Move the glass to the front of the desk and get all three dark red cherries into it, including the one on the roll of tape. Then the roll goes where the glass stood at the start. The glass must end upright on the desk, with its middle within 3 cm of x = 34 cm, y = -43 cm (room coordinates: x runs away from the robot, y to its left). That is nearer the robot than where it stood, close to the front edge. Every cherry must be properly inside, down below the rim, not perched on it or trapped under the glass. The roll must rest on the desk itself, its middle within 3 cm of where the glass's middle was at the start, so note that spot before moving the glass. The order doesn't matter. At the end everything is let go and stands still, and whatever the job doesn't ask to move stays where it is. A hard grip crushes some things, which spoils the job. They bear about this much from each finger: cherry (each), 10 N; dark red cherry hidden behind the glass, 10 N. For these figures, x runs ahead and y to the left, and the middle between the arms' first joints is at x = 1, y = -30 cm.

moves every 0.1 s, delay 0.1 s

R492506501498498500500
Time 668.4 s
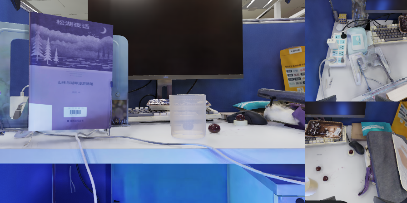C500 R578450348500563578600498502073 L426457347498569572600502500074

R485512502496496499500
R474521504492493498500
R469531506489492498500
R471535506488493498500
R472535505487493498500
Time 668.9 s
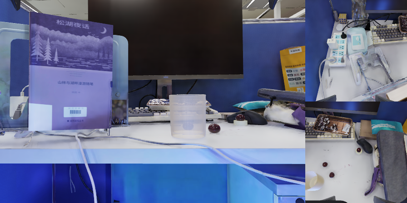C500 R567455350492568573599497514073 L426457347498569572600502500074

R472534504487493497500
R470535504487493497500
R468536503487492497500
R468534502487492497500
R469532502487493497500
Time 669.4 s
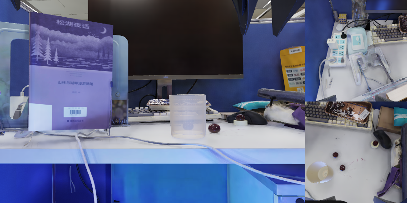C500 R554467352485577562596496527073 L426457347498569572600502500074

R469532503487492497500
R470533501487493497500
R473532499487493497500
R479527497488495497500
R483522497490496498500
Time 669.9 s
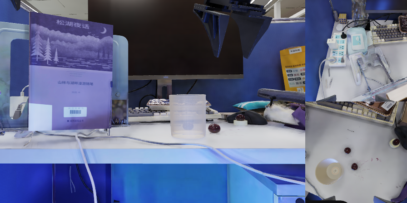C500 R541477355483585550592496538073 L426457347498569572600502500074

R487518496491496498500
R488517496491497499500
R489517495492497499500
R490517494492497499500
R491517493492497499500
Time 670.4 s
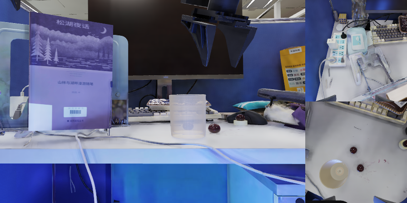C500 R537480356482587546591497542073 L426457347498569572600502500074

R491516495492497499500
R491515495492497499500
R492515495493497499500
R495513493493498499500
R497512493494498499500
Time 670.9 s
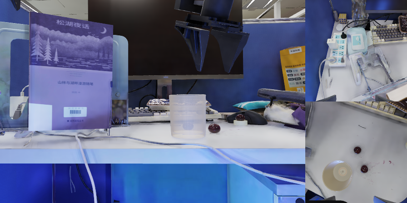C500 R534483356481588543590498544073 L426457347498569572600502500074

R499510494494499499500
R499510494495499499500
R499510494495499499500
R499510494495499499500
R499510494495499499500
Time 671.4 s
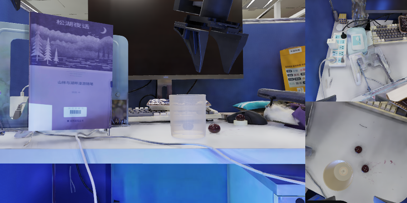C500 R534483356481589542590498544073 L426457347498569572600502500074

R499507495496499499500
R500503497
hold
R500498501
R500498501
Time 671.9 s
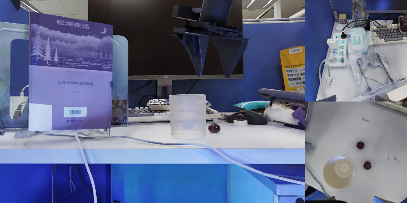C500 R533485354482591538589499545073 L426457347498569572600502500074

R500498501
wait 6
R494507512501500500460
R489514523501500500460
R488518527501500500472
R490526522500500500494
R494527514500500500510
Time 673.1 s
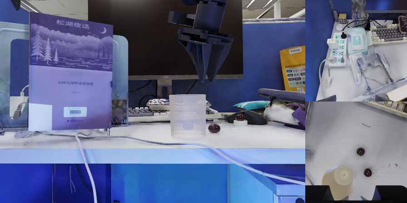C500 R530490360482591538589499545034 L426457347498569572600502500074

R495524511
R496523509
R498524506
R499525503
R499524502
